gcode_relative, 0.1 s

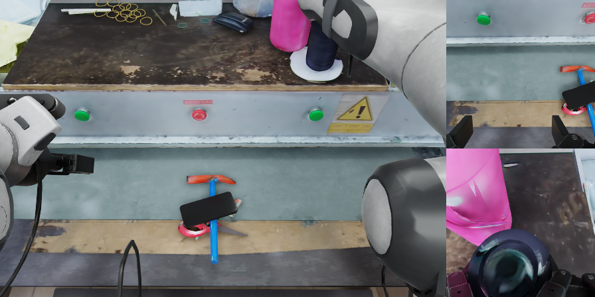R 742 -244 452, 51 0 -86, 0 -100 0, 72. L 350 304 395, 47 -2 -88, -2 -100 2, 88. Camera -2 7 933, 59 0 -80, 0 -100 0

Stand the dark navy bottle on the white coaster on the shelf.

T1 G91 G1 X0.3 Y0.3 Z-2.8 A0.0 B0.0 C0.0 S32.1
T2 G91 G1 X2.6 Y-5.6 Z-6.3 A0.3 B0.4 C-0.6 S88.4
